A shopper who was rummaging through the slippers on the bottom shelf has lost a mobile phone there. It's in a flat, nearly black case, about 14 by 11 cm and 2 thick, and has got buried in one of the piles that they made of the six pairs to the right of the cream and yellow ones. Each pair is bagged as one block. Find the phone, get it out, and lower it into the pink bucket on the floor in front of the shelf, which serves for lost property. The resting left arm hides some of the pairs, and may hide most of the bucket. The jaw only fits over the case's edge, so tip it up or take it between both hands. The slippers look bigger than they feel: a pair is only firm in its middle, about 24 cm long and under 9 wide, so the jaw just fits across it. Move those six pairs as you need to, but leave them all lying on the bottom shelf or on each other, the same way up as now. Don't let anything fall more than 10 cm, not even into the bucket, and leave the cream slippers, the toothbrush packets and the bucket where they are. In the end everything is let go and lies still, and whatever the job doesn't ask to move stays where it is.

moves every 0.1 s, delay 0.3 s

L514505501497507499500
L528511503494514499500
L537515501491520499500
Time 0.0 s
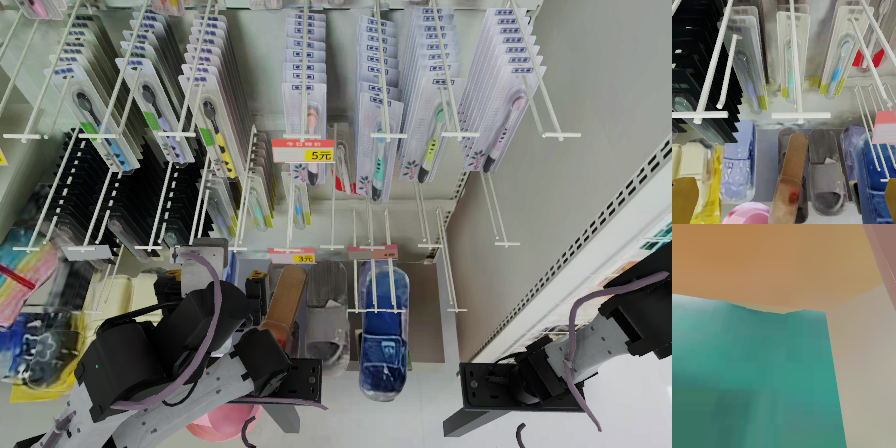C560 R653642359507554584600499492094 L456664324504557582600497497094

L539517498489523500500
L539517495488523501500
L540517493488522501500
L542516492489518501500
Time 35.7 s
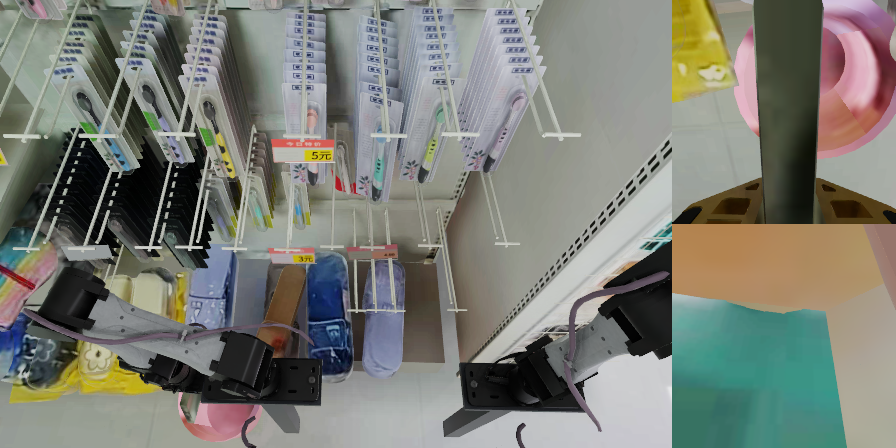C560 R653642359507554584600499492094 L415787308498600502600502494018

L524508507507498494490
L524508507507498494490
L524508507507498494490
L524505506507499494490
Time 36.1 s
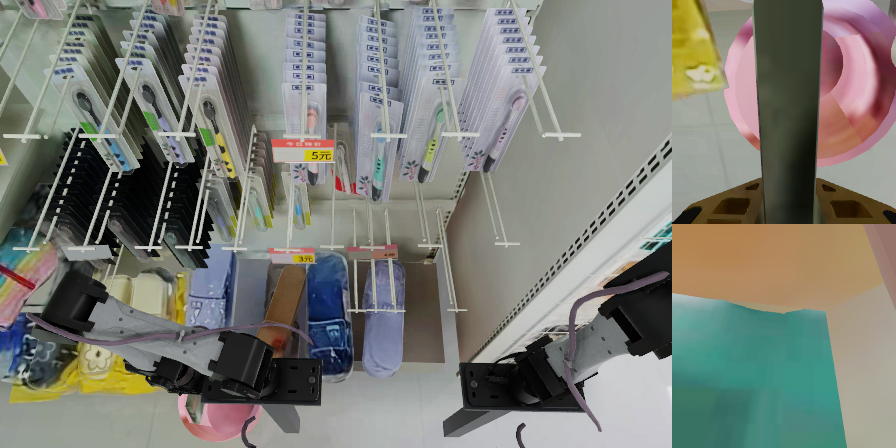C560 R653642359507554584600499492094 L416791308498600503600502498018

L522502507506499494490
L522500507506500493490
L521499507506500494490
L521499506506500494490
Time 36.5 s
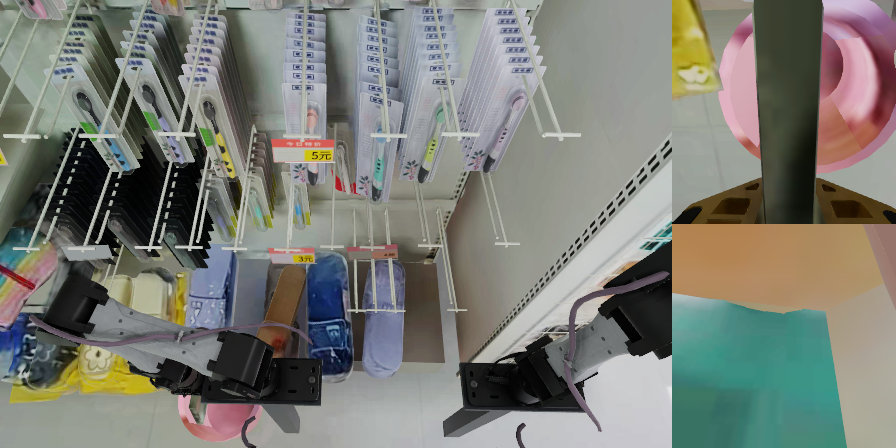C560 R653642359507554584600499492094 L417794308497600503600503500018

L522499506506500493490
L518499506506501494490
L516499504504501495490
L514499502503501496490
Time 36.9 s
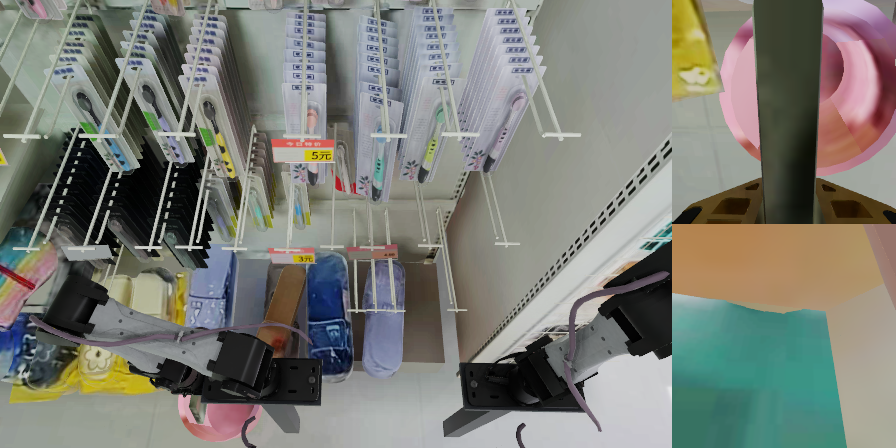C560 R653642359507554584600499492094 L417794308497600504600503500018

L510499500
L505499499
hold
hold
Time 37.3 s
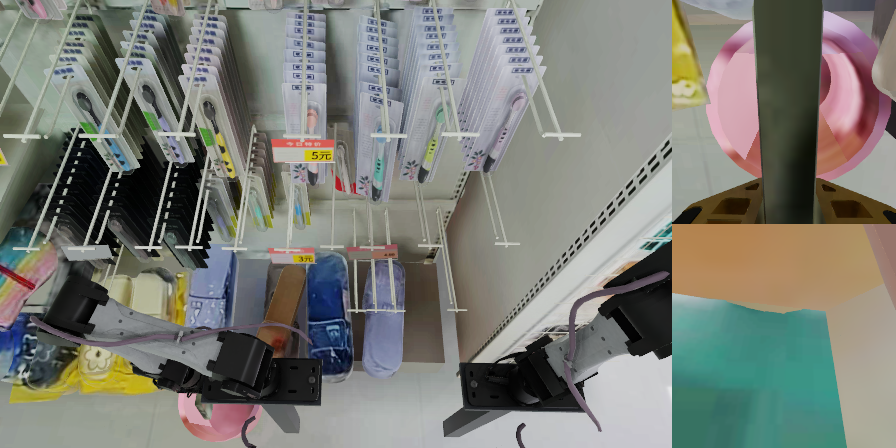C560 R653642359507554584600499492094 L420794310501600509600499500018

hold
hold
hold
L498514496502500501490
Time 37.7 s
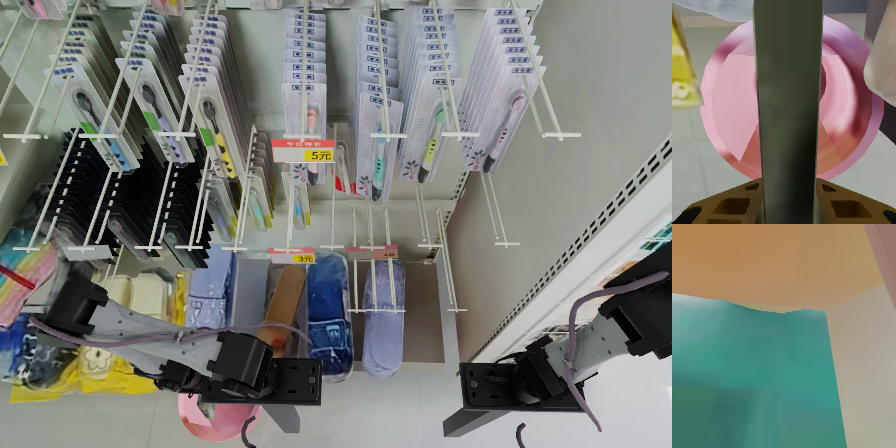C560 R653642359507554584600499492094 L421794310502600509600498500018

L496529493504499501490
L495539492506500500490
L491541496505501502490
L488541501504503503490
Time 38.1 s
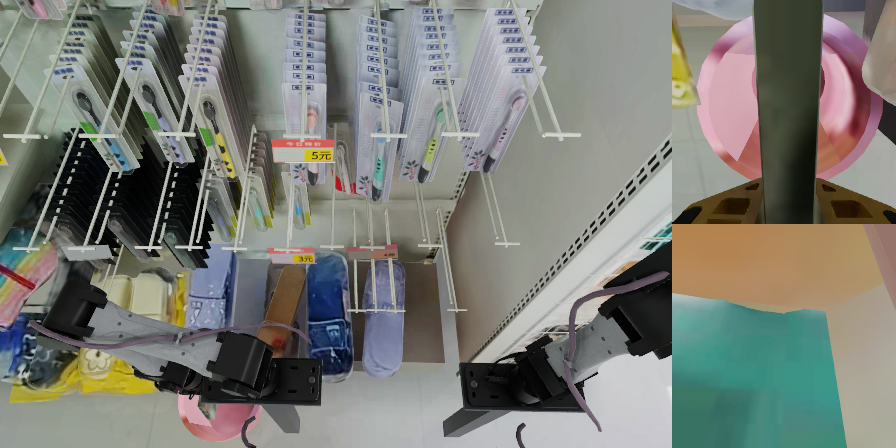C560 R653642359507554584600499492094 L422796309503599510600497501018

L491543503503503503490
L492544503503502503490
L493544502
L493542502
